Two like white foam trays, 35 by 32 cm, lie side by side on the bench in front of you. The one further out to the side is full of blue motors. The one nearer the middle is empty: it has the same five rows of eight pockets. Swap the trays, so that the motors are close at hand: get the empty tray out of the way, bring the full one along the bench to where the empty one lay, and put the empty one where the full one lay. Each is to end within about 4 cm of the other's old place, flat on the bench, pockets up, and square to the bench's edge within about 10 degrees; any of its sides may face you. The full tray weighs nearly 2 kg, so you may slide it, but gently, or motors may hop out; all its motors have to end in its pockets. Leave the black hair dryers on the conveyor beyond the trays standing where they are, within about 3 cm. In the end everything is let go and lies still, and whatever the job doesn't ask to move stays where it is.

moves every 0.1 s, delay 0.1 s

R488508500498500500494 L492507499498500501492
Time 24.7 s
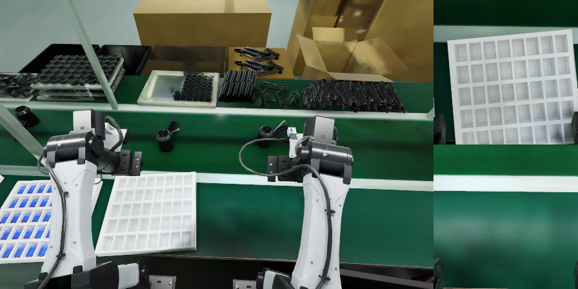C550 R553636339501588548600501496098 L432639345500590544600500500098

R476515501496499500494 L483515498496499502492
R468520501495500500490 L477520497495499502489
R467519500496502500493 L474521498496500503492
R469518499497504499491 L474521499496501503489
R470518499497505499494 L475520499496502503492
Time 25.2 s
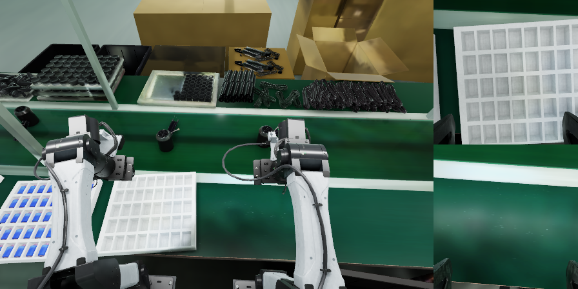C550 R541644340497591541600502503085 L425646344497592538600502503082

R471517499497506499491 L475520499496502503488
R471518500496506499493 L475521499496502504492
R470520501496505499490 L474521499496502504489
R470523503495505499493 L474521498496502504492
R470523502495505499491 L473521497495501504488
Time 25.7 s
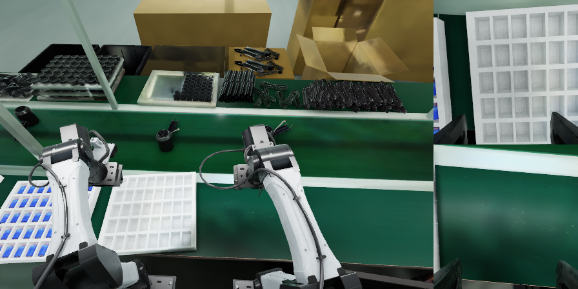C550 R526652340497593536600501504070 L415655343494595532600505504064

R469522502495505499493 L473521497495501504492
R468522502495504499490 L472521498495501504489
R468523503495504499493 L472522497495501504492
R468523502495504499491 L472522497495501504488
R468523502495504499494 L472522496495501504492
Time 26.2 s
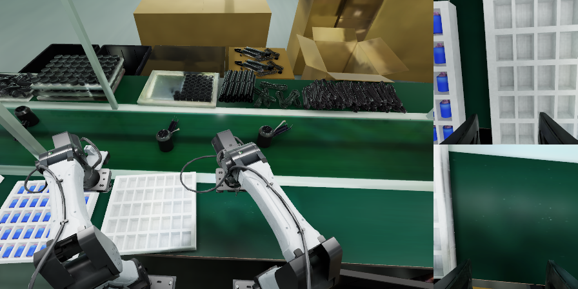C550 R512661341498596527600501504054 L405664341491596525600508505045

R468523502496504499491 L472521496494501504489
R467522503496503499493 L472522495494501504492
R466521503496503499490 L472522496495501504488
R465519504496503499493 L472522495494501503492
R463516506498502501493 L472522495494501503491
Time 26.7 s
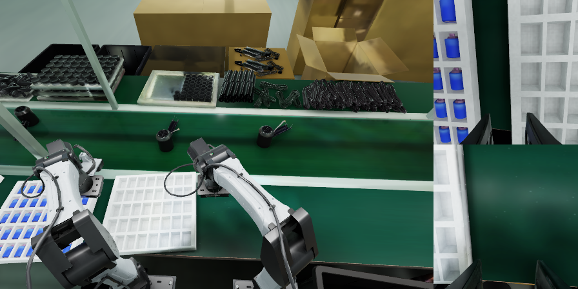C550 R498673340501598517600499504039 L395673340487598518599512505026

R460512508499502502500 L472522496494500504494
R460512507498502503500 L472522495494500504500
R458513506498502503500 L472522494494500504500
R458514506497502503500 L471523494494500503500
R457514505497501503500 L472523493494500503500
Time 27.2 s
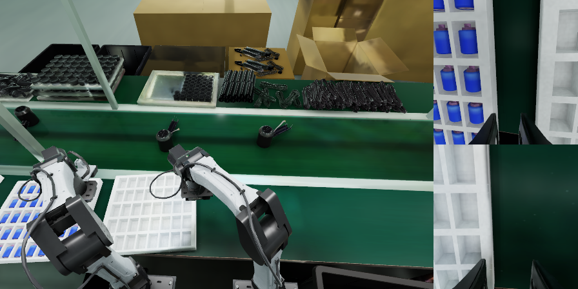C550 R485682341502599511600497505034 L385683339483598510599516505019

R457514505497501503500 L472523494494500503500
R457515504496501503500 L472522494494500504500
R459514504496501503500 L473521494494500503500
R464512503497501503500 L476518494494500503500
R470509502497501502500 L479514495495500503500
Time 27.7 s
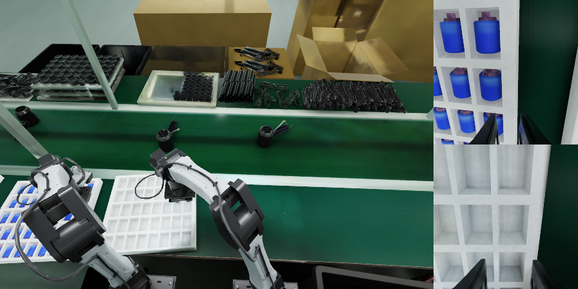C550 R469691343501600505600498506034 L376692337481598503598519505019

R479503501499502502500 L483506499498501503500
R481502502499501502500 L484503500499501503500
R482501502 L483502501500500503500
R481502502499501502500 L483503501500500503500
R483503500 L484502501500500503500
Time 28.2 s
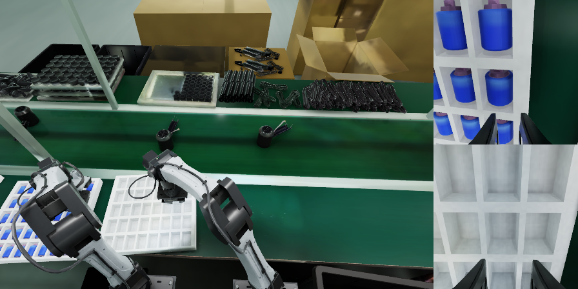C550 R463694344501600502600499506034 L372697336481598498598519504019

R484502501 L484500502500500504500
R485502501499501502500 L484500503500500504500
R486501501 L485500502500500503500
R486502500 L485500502
R488500500 L485497503501500503500
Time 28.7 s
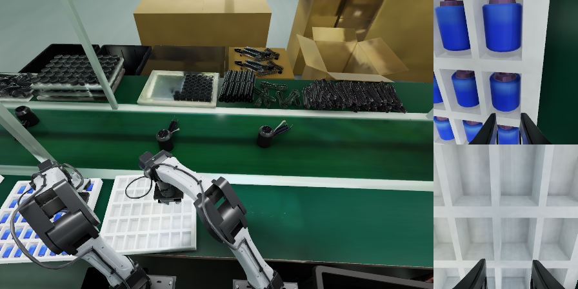C550 R460697344500600500600500505034 L370700335480598496598520504019

R490499500 L486495504501500504500
R492497501 L487494505502500504500
R493497501 L487493506502500503500
R493497501 L488493506502500503500
R493498501 L488493505502500503500
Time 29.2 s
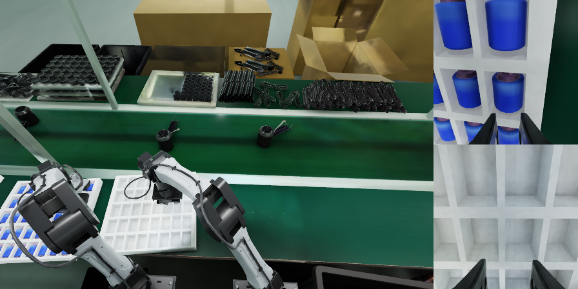C550 R459697344500600500600500505034 L369700335479598495598521504019

R494498500 L491495503
R496499499 L494497502
R499500499 L497498502
L498499502
hold
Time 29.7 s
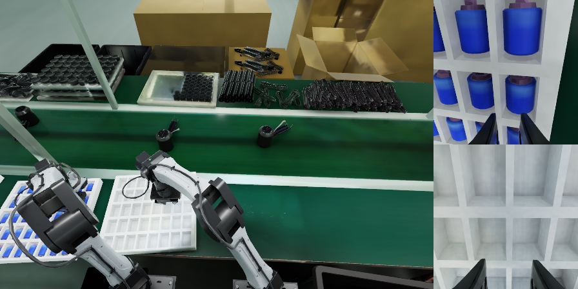C550 R457696344499600500600501505034 L367699336477597497597523504019

hold
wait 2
R503507498499499500500 L495507499
R505515495 L489515499500498500500
R507520494 L492519497
R508519493498498498500 L498519497
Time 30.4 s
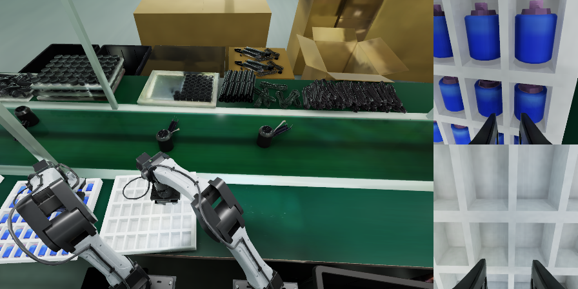C550 R457699344499600500600501505034 L364701337476597497597524505019

R505514496 L505516496
R505515497 L510517493
R505517496 L512518489497500496500
R505518496 L510516490497500496500
R504518497 L502512491498500497500
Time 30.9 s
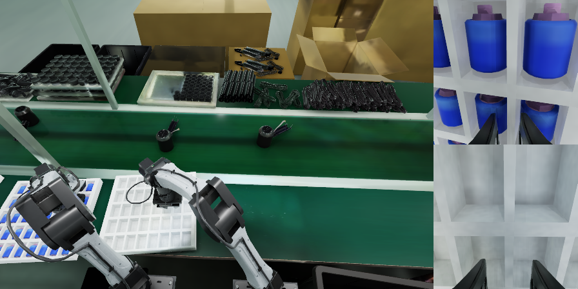C550 R457705343498600500600502505034 L362705337475597499597525506019

R504519497 L497512491498500497500
R505518496498499497491 L493508491498500497500
R506516495498499497491 L488504493498500498500
R506512496498499498500 L487503493
R506510496499498498493 L487503493
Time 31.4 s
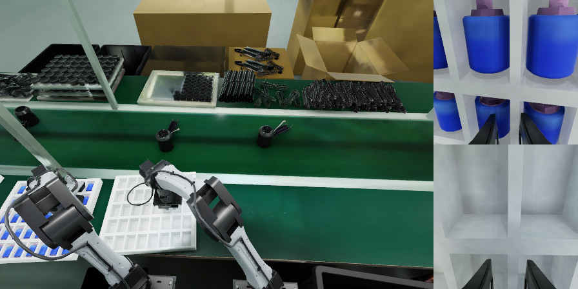C550 R456708344498600500600502505026 L361706336479598499598522505019

R506510495499498498493 L487504493
R506509495498498498489 L490506493498499500492
R506507496498499498492 L493507493498499499492
R506506496 L493507493498498499495
R505506496499499498488 L494507493498498498500
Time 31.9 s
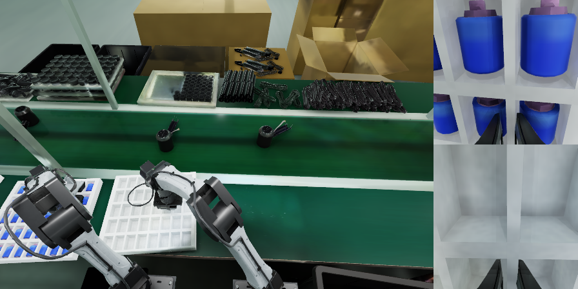C550 R457709344498600500600502505012 L362706336482598499598518504013

R504504498499499499487 L497508494498498496500
R502502499500499499494 L500509494499498494500
R502502499500499499494 L503509495499498493500
R502502499500499499494 L503509495499498495487
R502502499 L502509495499498496487
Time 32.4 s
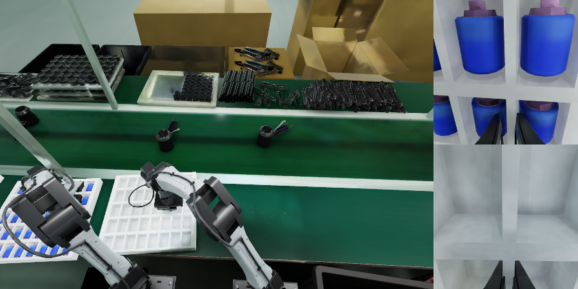C550 R457710343499600499600501505006 L363706336487599499599513504010

R502502499 L500509494498498498494
R502502499 L500509494498498498494
R502502499 L500509494498498498494
R502502499 L500509494498498498494
R502502499 L500509494498498498494
R502502499 L500509494498499498494
R502502499 L500509494498499498494
R502502499 L500509494498499498494
R502502499 L500509494498499498494
R502502499 L500509494498499498494
R502502499 L500509494498499498494
R501500500 L500503494498498498494
R500498500 L500498494498499498494
R508491499 L505492494499499495494
R514484500500500500494 L510486495500499492494
R526485498 L523486495500500490494
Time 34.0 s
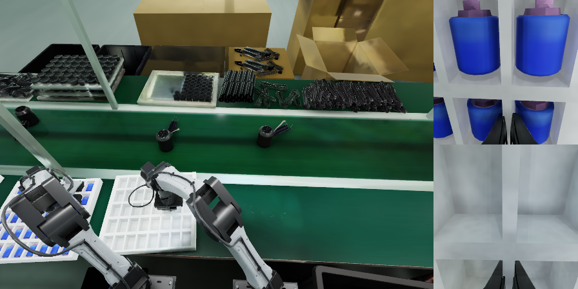C550 R458710343499600499600501506006 L363706336490600499599510505007

R533485497500501500494 L537486494500500488494
R538485500 L549487497500500487494
R538485502502503501494 L559487497501499484494
R538485503502504501494 L568487499502499486494
R538485503503504501494 L576487501502499488494
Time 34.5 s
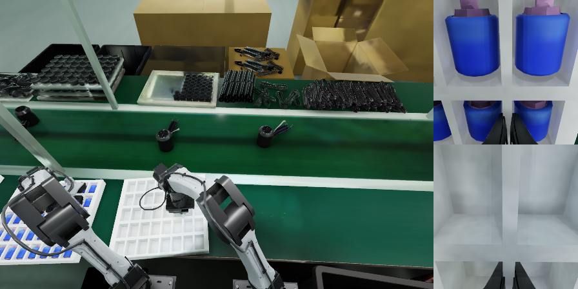C550 R470710339501600497600500507006 L368706334497600496600503503007

R538485504503503501494 L579487505503499489494
R538485504504503501494 L577487508504500490494
R537485505504503501494 L574487510505500491494
R537485505504503502494 L572487512506500491494
R537485505505503502494 L573487513506500491494
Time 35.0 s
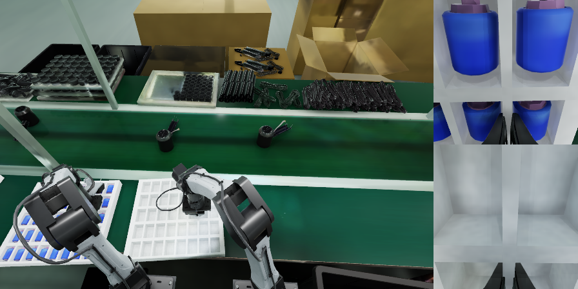C550 R485710337501600495600500504006 L387706334500600492600500503007

R537485505505503501494 L573487513507501491494
R536485506505502501494 L573487514507501491494
R535486506505502501494 L573487514508502490494
R535486506505501501494 L571487514508502490494
R535486506505501501494 L572487513508502490494
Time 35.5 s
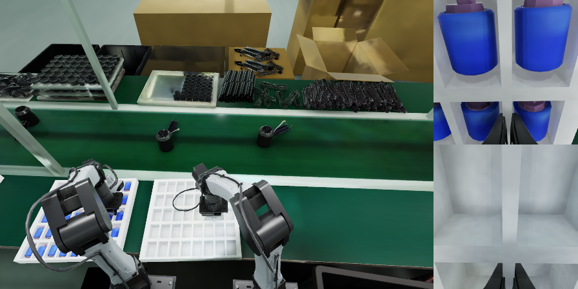C550 R500710335501600494600499501006 L404706337498600490600502503007

R535486506506501502494 L572487513508502490494
R535487506506501502494 L573487512508502489494
R534487506506501501494 L573487511508502488494
R533487507506500501494 L573487510508502488494
R534487507506500501494 L573488509507502488494
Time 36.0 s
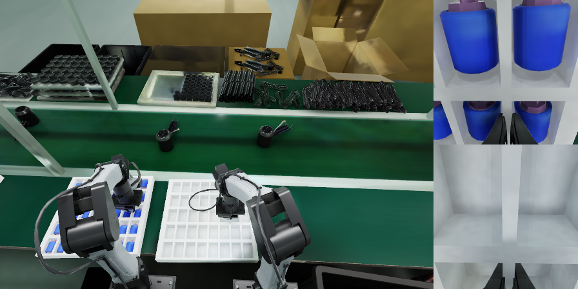C550 R515709334501600494600499499006 L421706340496599491600505501007

R534487507506500501494 L574488507507502487494
R535487507506500501494 L575488505506503486494
R534487506506500501494 L575488504506503485494
R535488506506500501494 L576488502506503485494
R535488506506499501494 L577488501505503484494
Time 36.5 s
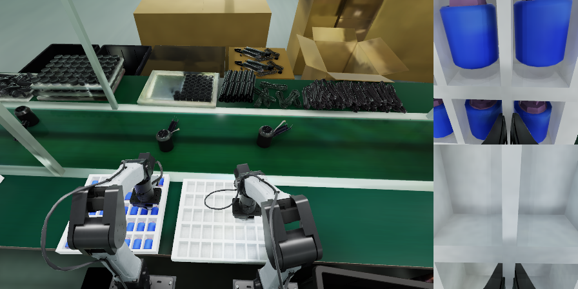C550 R530709332500600494600500496006 L437706342492599492600508500007

R535489506506499501494 L578488499504503484494
R535489505506499500494 L577489499504502484494
R535489505506499500494 L575489499503501484494
R536489505506499500494 L575488499503502484494
R534491505505498500494 L574489500502502483494
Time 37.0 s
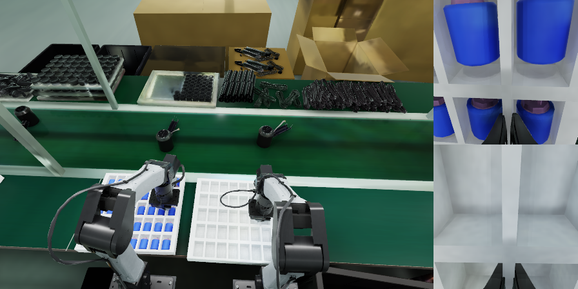C550 R544709331498600495600501494006 L453705341489599495599510498007

R531493505505498499494 L575488500501501481494
R521497506505498499494 L571489500501502480494
R513501505505498499494 L568489500501502478494
R507501504503499499494 L555491498500502479494
R506500503 L546493497500503480494
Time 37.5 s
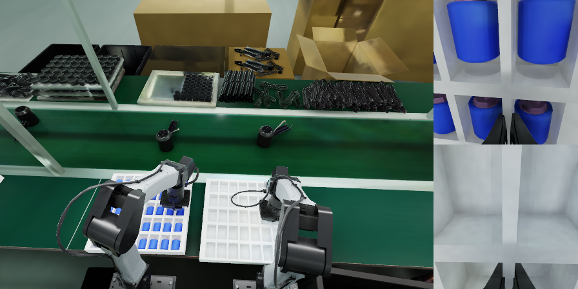C550 R552709332499600498600501495006 L461705342485599497599515498007

R505500503 L541494496499503480494
R505500503 L538495496499503481494
R505500503 L535496495499503482494
R505500503 L533497495499503483494
R505501503 L530498494499503483494
R505501503 L527499494500503484494
R505501503 L526499493499503485494
R505501502 L526499493499503485494
R505501502 L526499494499503485494
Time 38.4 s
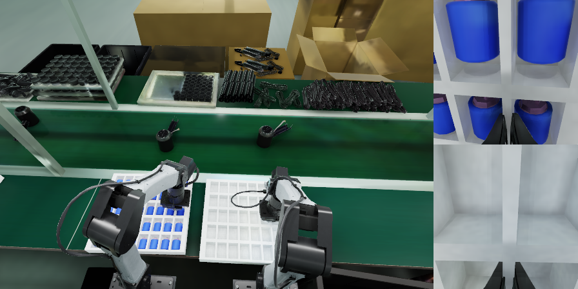C550 R552710332499600498600501495006 L461705342485599498599515498007

R505500502 L526499494499503485494
R505500502 L526499494499503485494
R505500502 L526499494499503485494
R505500503 L526499493499503485494
R505500502 L526499494499503485494
R505500502 L526499494499503485494
R502499502502500500519 L514499497499503485514
R500497501502500500519 L502498500500503485513
R501491505501500500518 L506484501500503486509
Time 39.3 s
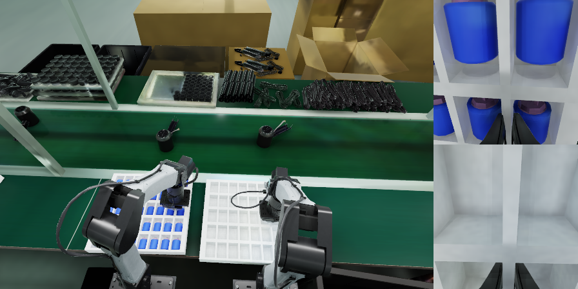C550 R552711332499600498600501496017 L462705343489599498599511498013

R503485511502501500505 L507472496498503492500
R504475516503501500507 L521465496499503495500
R505466523505501499505 L532463503503502495500
R508459521506501499500 L541475497503501496505
R511455516506501499500 L545487492501499497505
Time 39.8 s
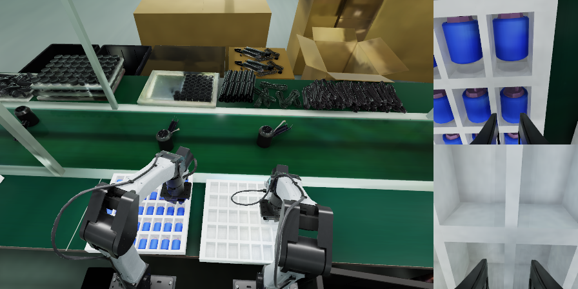C550 R552706331498600494600502496032 L467697345497600498600503494019

R519455511509503498512 L545495488499497498505
R527455509513506497512 L545499487498496499500
R531457505514507496516 L544502486497495499500
R533460502514507496511 L544502486498495499500
R534461500513506496516 L543501487498495500500
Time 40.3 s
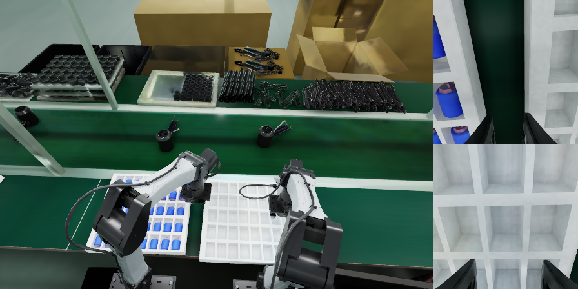C550 R559695329499600498600501490052 L485695343498600500600502492025

R534461499513506496511 L543501487498495500500
R534461499513506496516 L543502487498496500506
R533460498513506497512 L542502487498496500506
R533460498513506497517 L542502486497496500505
R533460498513505496511 L542502487497496500500
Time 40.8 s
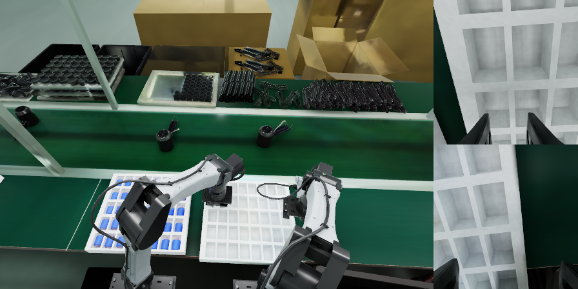C550 R572687324501600506598500480078 L504695340499600501600501492030

R533460498513505496516 L542502487498496500500
R532459496513505496511 L542502486498496501500
R532459496513505495506 L541502485498496501500
R532459495513505495500 L542503486498496501500
R530460496513505495500 L538503487498496501500
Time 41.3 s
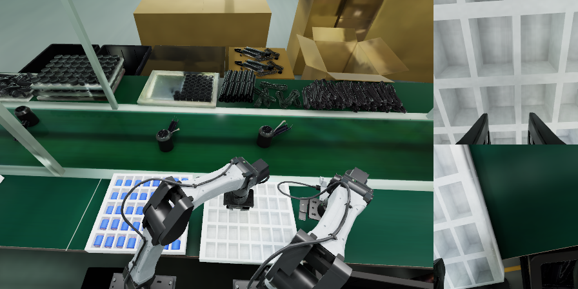C550 R585678319503599513596501471097 L522696337499600500600501492032

R527463497512504495500 L533503488498497500500
R522467499510503495500 L526502488498497501500
R514473501508502496500 L516501490498497501500
R513476502507502497500 L514502490498497501500
R513477501507502497500 L512502490498498501500
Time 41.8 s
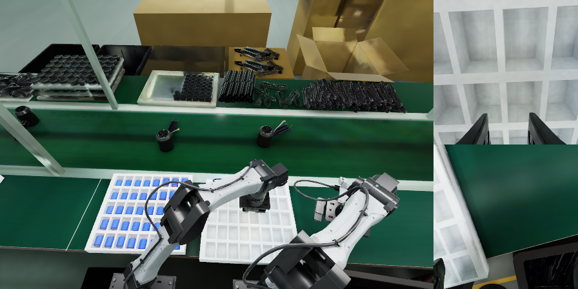C550 R593671316507598520594500466097 L534697336499600501600501494032

R514477501507502497500 L512503490498498501500
R512478501507502497500 L511503489497499501500
R511479502506502497500 L509503489497499502500
R511480502506502497500 L509503490498499502500
R511480501506503497500 L509503489
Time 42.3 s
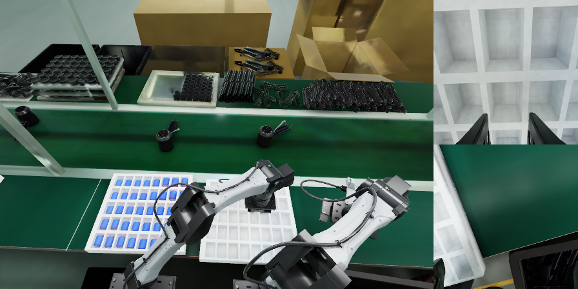C550 R596669315507597523593501464097 L539697335499600501600501494032

R511480501506503497500 L509503489
R509481502505502497500 L505503490497499501500
R507482503505501497500 L502503491497499501500
R506483503505501497500 L500503491497499501500
R506483503505501497500 L500502491
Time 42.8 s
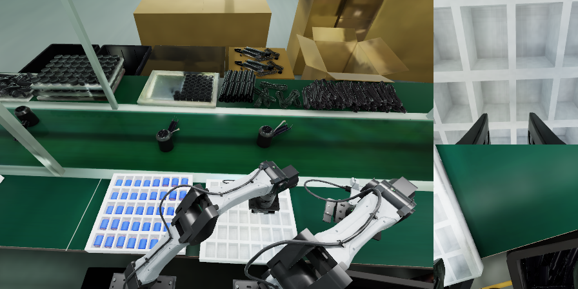C550 R597668314508597524593502463097 L542697334499600501600501494032

R505483503505502497500 L500502492498499502500
R505483503504502497500 L499502492498499502500
R504487503504501498500 L500502493
R502492502502501499500 L500502494
R501495501 L499502496
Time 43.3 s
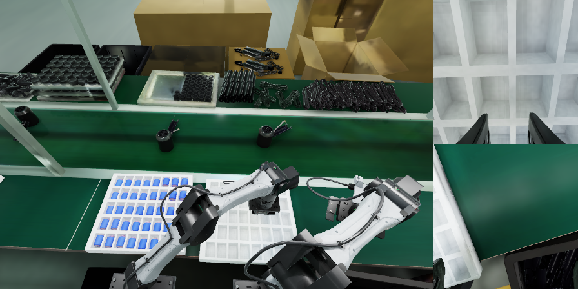C550 R599664315510596527593501463097 L542697333499600500600501495032

R500497500 L499502498
L498502499
L499502500
hold
hold
hold
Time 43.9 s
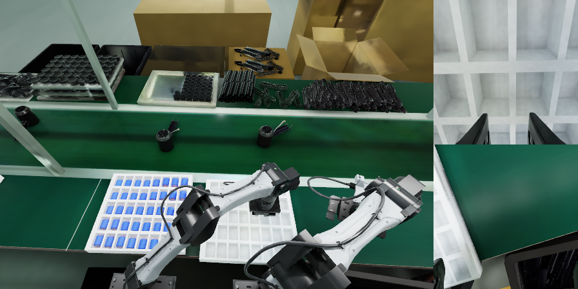C550 R599664315510596527593501462097 L542697332498600499600502495032

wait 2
L500507499
L500514497
L499521497
L498522496
L499520498
L498520499
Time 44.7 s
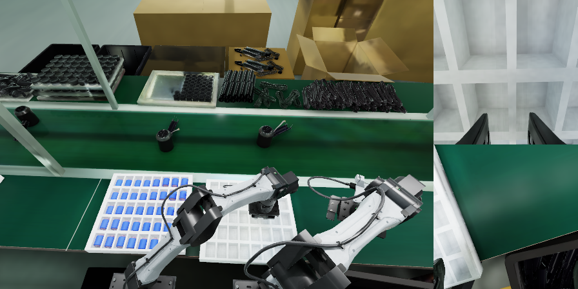C550 R599663315510596527593501462097 L542703332498600499600502495032

L499519499
L499519499
L499517499499499501494
L498513499499499501494
L498509499499499501489
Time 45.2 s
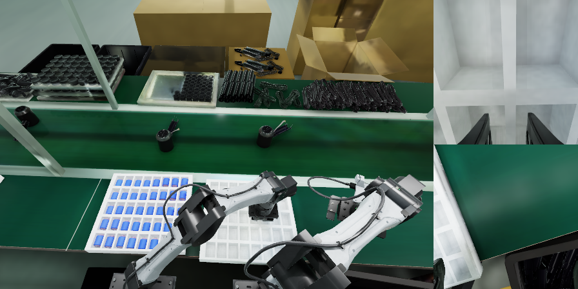C550 R599663315510596527593501462097 L542709332498600499600502495028

L498507499500500501492
L498506499500500500489
L498505499500500500493
L498504498499500501484
L499502499500500500487
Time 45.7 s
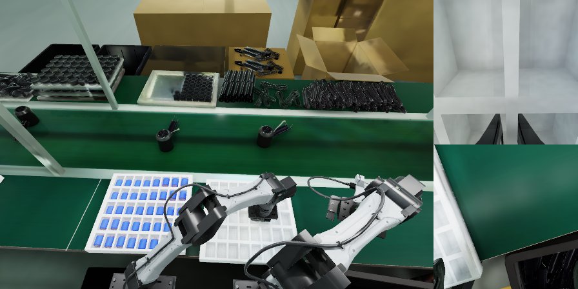C550 R599663315510596527593501462097 L542710332498600498600502495010

L498502499500500500494
L498502499500500501494
L498502499500500501494
L499492500
L500483500
L502464501
L505450503
L509459506503500496494
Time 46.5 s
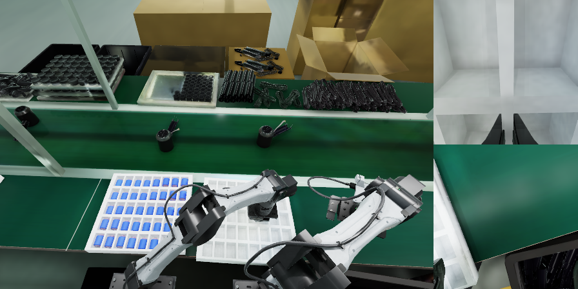C550 R599663315510596527593501462097 L540705331494600496600506495007

L510475506503500495494
L505490503502500497494
L503493502
L503493502
L503493502
L503494502
L504494502
L503494502
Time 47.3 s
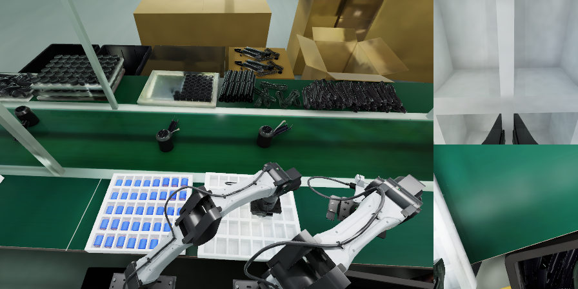C550 R599663315510596527593501462097 L542698332496600497600503495007

L502495501
L501497501
L500498500
L499498500
L499498500
L500498500
L499498500
L500498500
L499498500
L499498500
L499498500
L499498500
L499498500
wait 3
L486495502
L472492503
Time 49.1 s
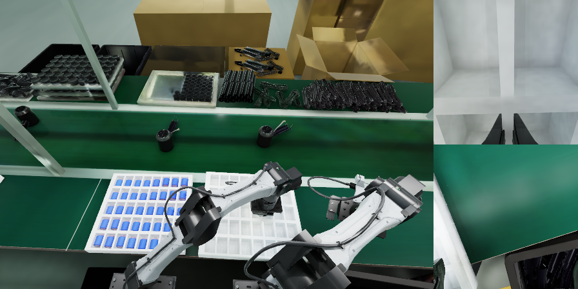C550 R599663315510596527593501462097 L543697332498600498600502495007

L461492504
L456495509
L454501511
L453505509499502502494
L454507507499503502494
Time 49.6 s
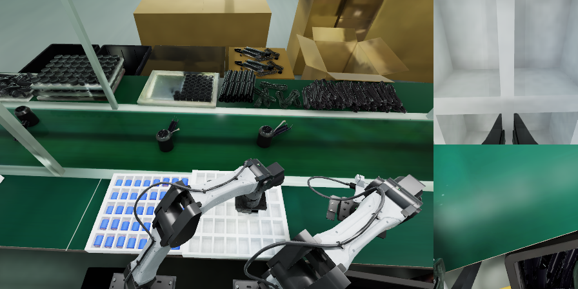C550 R599663315510596527593501462097 L528693333499600499600501497007

L455506506499503502494
L455505507499503502494
L455505507499503501494
L455506507499503501494
L455506506499503501494
